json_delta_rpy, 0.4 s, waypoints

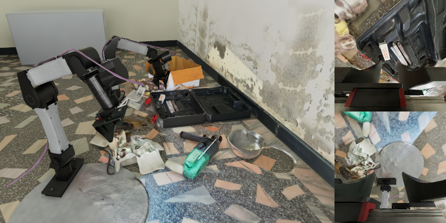R 272 -355 309, 43 0 -90, -3 -100 -1, 87. L 304 441 139, 26 28 -92, 95 -26 18, 48. Camera 523 -958 729, -12 87 -48, 99 13 0

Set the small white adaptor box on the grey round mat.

{"left": {"position": {"x": -4.9, "y": 14.8, "z": -21.7}, "rotation": {"roll": 0.1, "pitch": -0.4, "yaw": 9.6}}}
